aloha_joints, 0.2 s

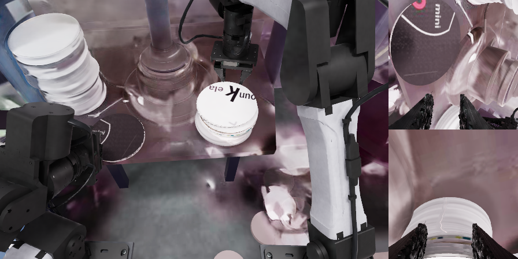R joints 20 130 119 -81 1 30, 407 -84 81, -4 -3 -100, -19 -98 4, 40. L joints -19 21 22 -42 -13 -101, 199 200 116, 77 -3 -64, 64 -2 77, 24. Camera -82 -3 552, 58 2 -81, 2 -100 -1
[-0.324, 0.364, 0.392, -0.741, -0.224, -1.771, 0.26, 0.346, 2.274, 2.080, -1.414, 0.022, 0.527, 0.43]

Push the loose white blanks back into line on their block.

[-0.339, 0.363, 0.409, -0.779, -0.248, -1.799, 0.26, 0.358, 2.246, 2.071, -1.392, 0.009, 0.522, 0.43]
